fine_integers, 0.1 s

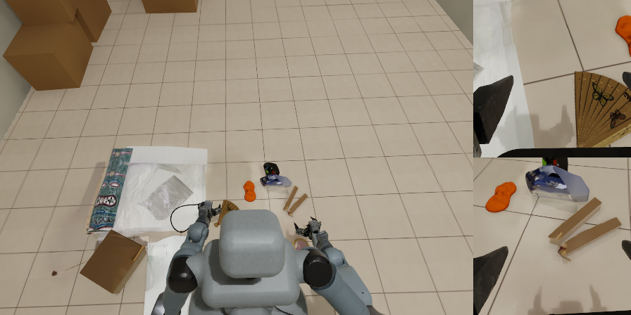R 296 -325 222, 79 23 -57, 28 -96 -1, 101. L 424 191 192, 74 -14 -66, -19 -98 -1, 94. Camera -99 22 1609, 51 1 -86, -3 -100 -3
29632,-32506,22185,-26486,-3680,-13765,10140,42447,19090,19227,27793,-2727,12682,9442

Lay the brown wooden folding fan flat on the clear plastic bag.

29632,-32506,22185,-26486,-3680,-13765,10140,42494,18127,16417,28231,-3452,11401,8418
